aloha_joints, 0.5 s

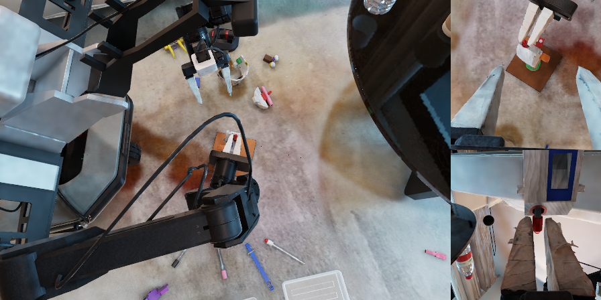R joints 23 132 -56 -78 47 131, 323 -1 208, 21 95 -24, -98 22 0, 9. L joints -45 89 -27 -50 5 57, 269 69 339, 28 -61 -74, -95 -31 -11, 69. Camera 298 -308 987, 0 33 -94, 100 0 0
[-0.783, 1.562, -0.472, -0.875, 0.090, 0.989, 0.69, 0.409, 2.299, -0.978, -1.360, 0.824, 2.284, 0.08]

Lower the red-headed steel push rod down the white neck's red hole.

[-0.783, 1.562, -0.472, -0.875, 0.090, 0.989, 0.69, 0.409, 2.299, -0.978, -1.362, 0.826, 2.284, 0.23]
